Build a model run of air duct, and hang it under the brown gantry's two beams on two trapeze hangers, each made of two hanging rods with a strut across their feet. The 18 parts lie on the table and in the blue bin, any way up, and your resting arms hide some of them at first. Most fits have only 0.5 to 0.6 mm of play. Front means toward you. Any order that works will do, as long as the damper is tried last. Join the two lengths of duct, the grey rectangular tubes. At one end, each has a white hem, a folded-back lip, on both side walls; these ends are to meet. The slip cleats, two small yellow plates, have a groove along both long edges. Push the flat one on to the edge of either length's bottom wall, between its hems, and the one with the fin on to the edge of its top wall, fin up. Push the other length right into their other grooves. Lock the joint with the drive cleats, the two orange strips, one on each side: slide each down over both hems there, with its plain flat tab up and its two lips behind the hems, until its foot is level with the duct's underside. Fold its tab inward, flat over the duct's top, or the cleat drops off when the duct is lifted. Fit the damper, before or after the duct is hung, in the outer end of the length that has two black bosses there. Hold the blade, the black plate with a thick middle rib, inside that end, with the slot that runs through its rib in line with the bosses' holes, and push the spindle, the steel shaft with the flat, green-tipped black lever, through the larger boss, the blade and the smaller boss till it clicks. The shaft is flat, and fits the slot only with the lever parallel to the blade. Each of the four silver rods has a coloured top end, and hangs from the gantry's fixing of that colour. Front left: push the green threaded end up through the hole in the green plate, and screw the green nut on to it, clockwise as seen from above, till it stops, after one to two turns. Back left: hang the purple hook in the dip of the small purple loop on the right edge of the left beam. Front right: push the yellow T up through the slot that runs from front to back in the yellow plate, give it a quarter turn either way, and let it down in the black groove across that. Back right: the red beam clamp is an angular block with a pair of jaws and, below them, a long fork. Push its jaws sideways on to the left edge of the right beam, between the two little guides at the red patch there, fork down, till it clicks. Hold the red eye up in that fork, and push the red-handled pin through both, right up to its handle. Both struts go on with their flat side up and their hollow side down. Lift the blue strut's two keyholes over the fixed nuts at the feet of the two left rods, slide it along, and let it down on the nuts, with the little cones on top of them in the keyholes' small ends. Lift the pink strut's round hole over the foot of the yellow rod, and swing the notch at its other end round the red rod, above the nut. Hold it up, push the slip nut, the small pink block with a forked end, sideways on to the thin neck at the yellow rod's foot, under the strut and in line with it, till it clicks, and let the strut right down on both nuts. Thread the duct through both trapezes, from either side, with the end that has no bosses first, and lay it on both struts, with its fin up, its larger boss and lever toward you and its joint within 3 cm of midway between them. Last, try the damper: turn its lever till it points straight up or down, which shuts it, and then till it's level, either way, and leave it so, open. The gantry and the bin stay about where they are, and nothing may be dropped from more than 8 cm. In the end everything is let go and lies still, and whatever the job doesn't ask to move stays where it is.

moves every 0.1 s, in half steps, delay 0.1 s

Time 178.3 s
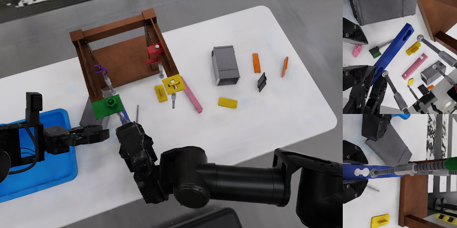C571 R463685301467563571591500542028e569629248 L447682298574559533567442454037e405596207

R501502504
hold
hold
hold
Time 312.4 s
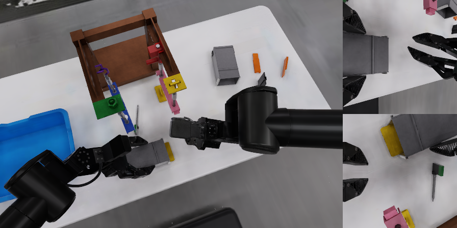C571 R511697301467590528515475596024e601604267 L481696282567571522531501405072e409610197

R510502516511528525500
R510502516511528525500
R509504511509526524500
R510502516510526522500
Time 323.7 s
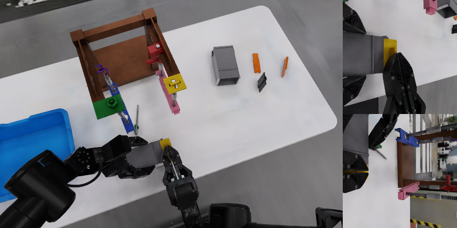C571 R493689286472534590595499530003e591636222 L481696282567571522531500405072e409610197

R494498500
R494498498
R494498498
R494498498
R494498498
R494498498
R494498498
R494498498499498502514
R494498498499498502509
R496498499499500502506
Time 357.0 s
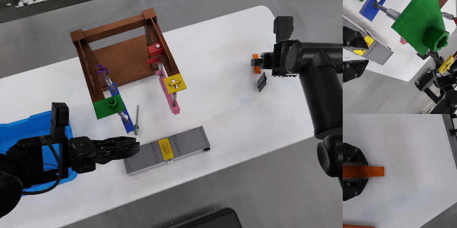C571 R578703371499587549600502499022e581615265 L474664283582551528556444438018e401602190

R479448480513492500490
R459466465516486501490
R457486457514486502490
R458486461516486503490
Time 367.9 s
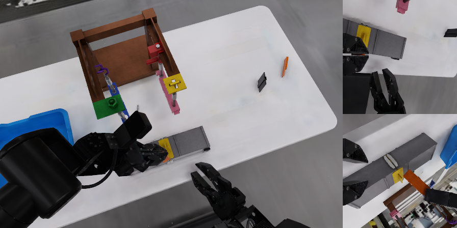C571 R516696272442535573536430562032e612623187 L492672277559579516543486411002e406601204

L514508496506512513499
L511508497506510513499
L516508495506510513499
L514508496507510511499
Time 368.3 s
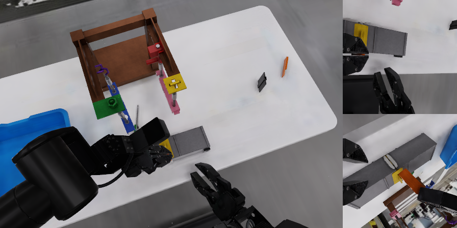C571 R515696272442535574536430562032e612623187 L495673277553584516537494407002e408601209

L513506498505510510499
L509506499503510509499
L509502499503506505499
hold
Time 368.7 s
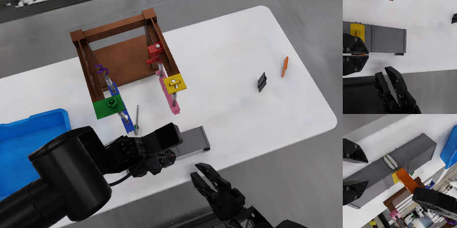C571 R515696272442536574536430562032e612623187 L497675276548586515531500405001e410601212

hold
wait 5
L500506500
L499510502
L499512502
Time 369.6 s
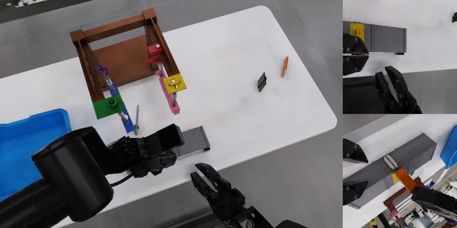C571 R515696272442536574536430562032e612623187 L497675276548587516531500405002e411601213

L500514500499498497499
L500510500
L497506503
L497502503
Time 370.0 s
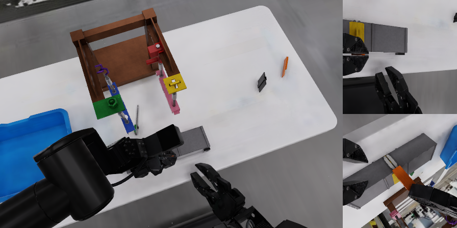C571 R515696272442536574536430562032e612623187 L497677277548586516532499405002e411602212

L499502502
L499504502
L499504502
L500504500
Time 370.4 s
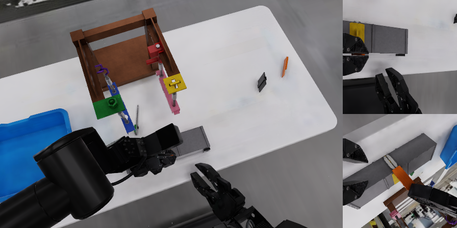C571 R515696272442536574536430562032e612623187 L497678277548586516532499405001e411602212

L500504500
L500506500
L500506500
hold
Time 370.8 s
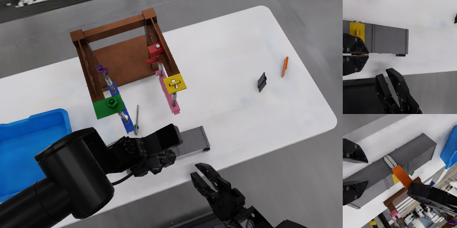C571 R515696272442536574536430562032e612623187 L497678277548586516532499405001e411602212

hold
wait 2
L500504500
L500510500
L501514498
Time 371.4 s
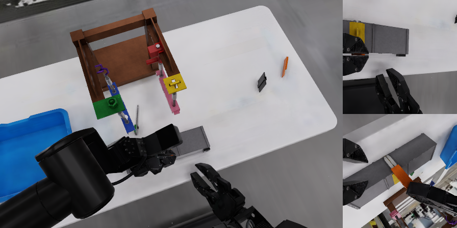C571 R515696272442536574536430562032e612623187 L497679277548586516532499405001e411602212

L501514498
L501514498
L501516498
L501516498
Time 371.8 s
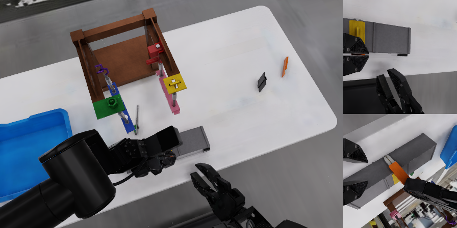C571 R515696272442536574536430562032e612623187 L497682277548586516532499405002e412603212

L500514500
L500514500
L501516498
L499512497
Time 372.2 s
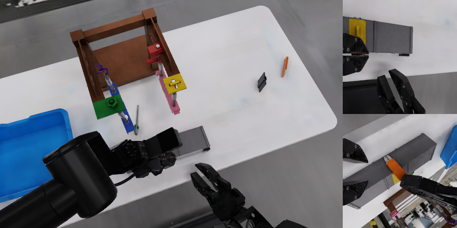C571 R515696272442536574536430562032e612623187 L497685277548586516532499405002e412604212

L499510497
L500512500
L500516500
L501516498
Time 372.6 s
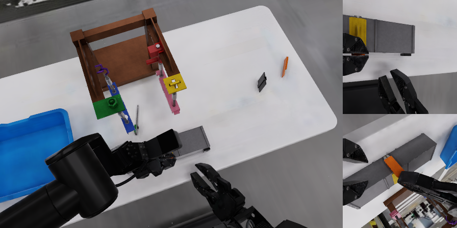C571 R515696272442536574536430562032e612623187 L497687277548586516532499405002e413605211

L501514498
L501514498
L501514498
L499508497
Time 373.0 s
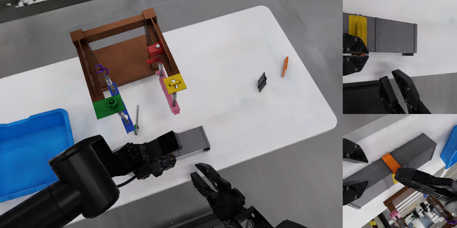C571 R515696272442536574536430562032e612623187 L497690277548586516532499405002e413606211

hold
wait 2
L500500500500500500514
L500500500500500500509
L500500500500500500506
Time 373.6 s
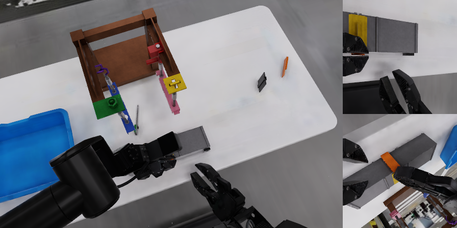C571 R515696272442536574536430562032e612623187 L497691277548586516532499405006e413606211

hold
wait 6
R510498509499496496491 L494492498
R519498519499494491491 L489482496
R536492539502492482493 L478464495
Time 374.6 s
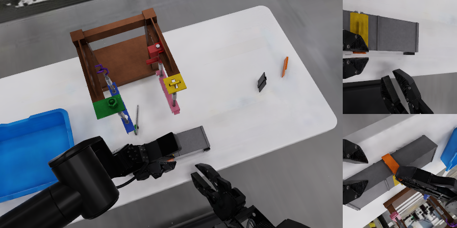C571 R516696272442538572533430563028e613623188 L497690276548586515532499405009e413605210

R547490549502488475500 L472448495
R536488543502492482500 L477458499500498500500
R534488543502492482500 L465470497500492500500
R538490544501488477500 L446476491500486500500
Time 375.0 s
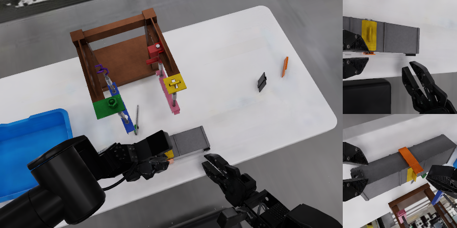C571 R525696280443547568517426565023e619620193 L491683275548586516533499406009e408601207

R542486552503488478500 L439482493502484501500
R538488546502490480500 L442484490500482500500
R539488547502490480500 L437488488500480500500
R539488547502488480500 L432488490500480500500
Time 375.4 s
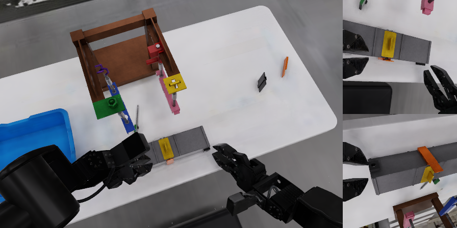C571 R533696288446556563500425566023e625616201 L478679273545587522545499411009e402598199

R525488533502492486500 L458492493500488500500
R525490533502494486500 L458490495500488500500
R532492536500490481500 L445488488500484500500
R541488547501490477500 L429490491501480503500
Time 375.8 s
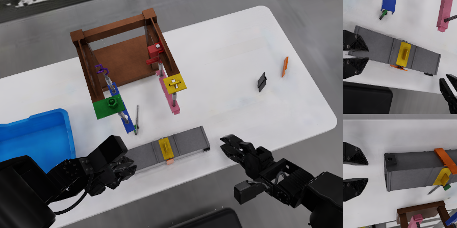C571 R540695294450563560486426566023e629613207 L466678271542587527555499417009e398595191

R524488535502494486500 L460492493500488500500e492494468
R523490533502492486500 L458492495500488500500e492494468
R534494537500488481500 L444490490501482498500
R541490547503488478500 L430488490500480500500
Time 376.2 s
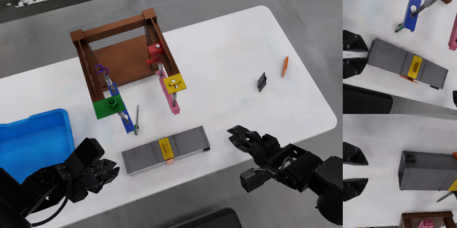C571 R546694301455569556472429565023e632610214 L455676269538587531565499424009e395591183

R527492534502494486500 L458492493500488500500
R526494530501494485500 L457492496500488500500
R535496535500490481500 L442492491500482500500
R541490547503488478500 L425490492499478502500
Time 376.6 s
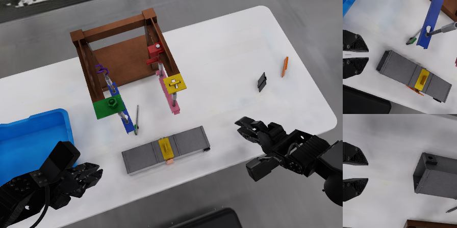C571 R553693308461574554459433562023e633606221 L444675267534587535573499432009e393587176

R527494532501492485500 L456492494500488500500
R526494530501492485500 L455492496502488501500
R535496535500490481500 L442492491500482500500
R542492545501490477500 L426490488499480502500
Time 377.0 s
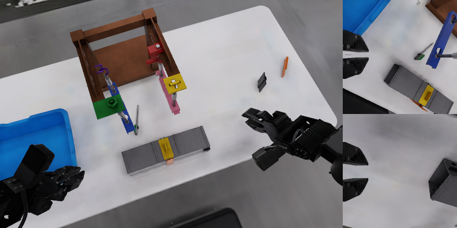C571 R560692315467579552447439559023e634603227 L432673265529587539581499441009e391581170

R526494530501494485500 L454492493499488502500
R526494530501492485500 L454494493499486502500
R535496535501488479500 L444492492500482500500
R545490548501490477500 L425490490500480500500
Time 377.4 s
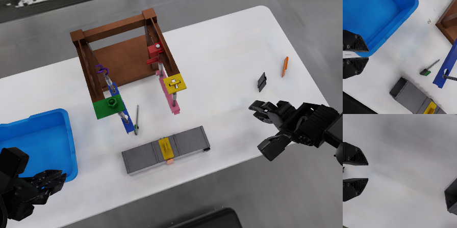C571 R567692321474583550435447555023e634600232 L421672263524588541587499451009e391577166

R528494530501494485500 L453492495500488500500
R529494533501492485500 L453492495499486502500
R538496538499488479500 L444490492500482500500
R547490549502490475500 L429490491499482502500
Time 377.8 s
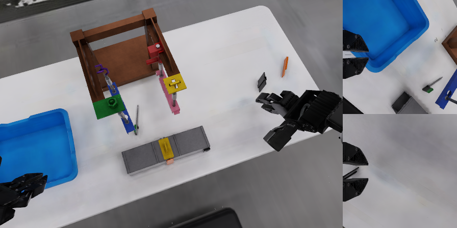C571 R574691328482586548425457550023e633599237 L409670262518588544592500462009e391572163

R546490551502490475500 L450494492500486500500
R548492552500488475500 L468494496500490500500
R540492545501490479500 L478496497500494500500
R542490545501490477500 L489498501
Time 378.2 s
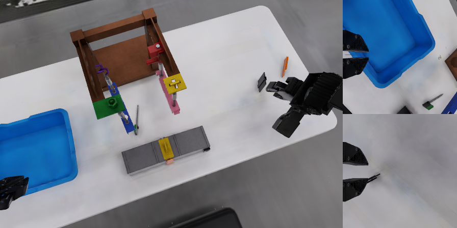C571 R584690338494588547415471543023e631599243 L399669260514588545596500471009e391570161

R546492547500488475500
R540492545501490479500
R534492538501492484500 L504498501
R528494530501492485500 L504498501
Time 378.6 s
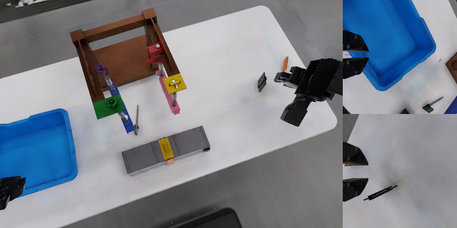C571 R592689346505588547408486536023e627599248 L398669260513588545596500471009e391569160

R525494527500494487500
R518496521499496489500
R515496518501496492500
R512498514500496494500
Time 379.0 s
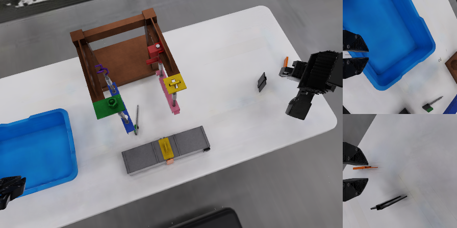C571 R597688351511587548405494532023e625599252 L398669260513588545596500471009e391569160

R511498512500498494500
R509496511500498494500
R510498509500498494500
R511498512499498496500
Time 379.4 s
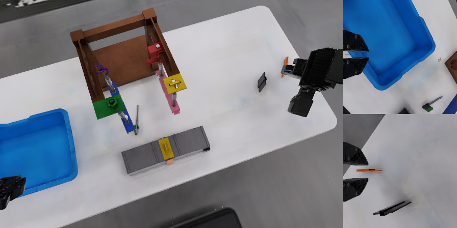C571 R599688353514587548405499530023e623599253 L398669260514588545596500471009e391569160

R506498506
R503496503
hold
hold
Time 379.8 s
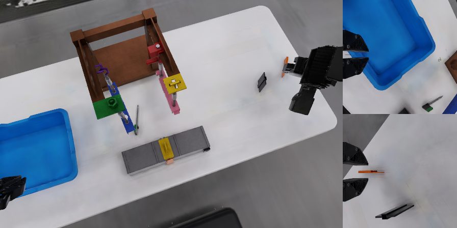C571 R601688354515587548404500530023e622599255 L398669260514588545596500471009e391569160

hold
R501506504
R500516506
R501536511501498498500
R502548513
R504534508
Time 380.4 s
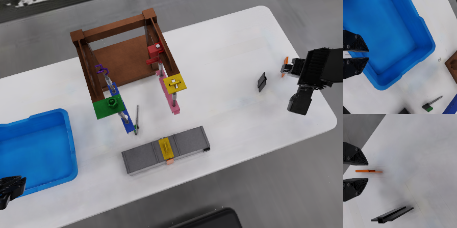C571 R601692356515586548404501528023e620601256 L398669260514588545596500471009e391569160

R506526508
R504528512
R501530509
R503518509
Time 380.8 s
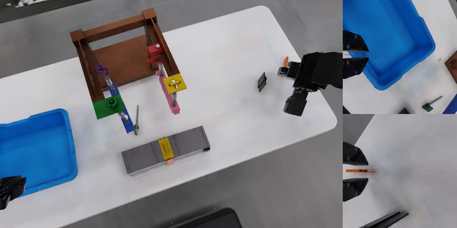C571 R601699358515586548404501528023e615603258 L398669260514588545596500471009e391569160

R503512509
R501512509
R502514507
R502512507
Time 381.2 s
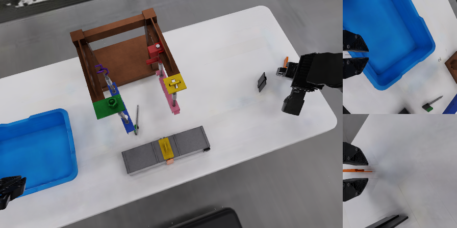C571 R602702360515586548404501528023e612605259 L398669260514588545596500471009e391569160

R502510507
R502510507
R503510505
R501506503500500500477
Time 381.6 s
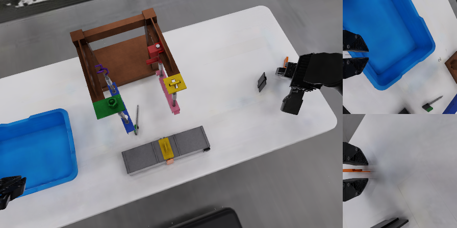C571 R602704361515586548404501529023e610605261 L398669260514588545596500471009e391569160

R500500500500500500478
R500500500500500500487
hold
hold
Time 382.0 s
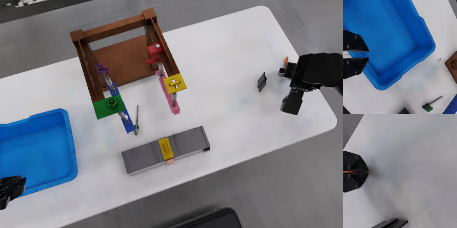C571 R602705361515586548404501529002e610605261 L398669260514588545596500471009e391569160

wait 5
R500486500 L513504500503500503500
R499472497 L527506500507502504500
R494456494499500502500 L551514498512506508500
R487446489497502503500 L564520498517508512500
R486450491 L567520495514508509500
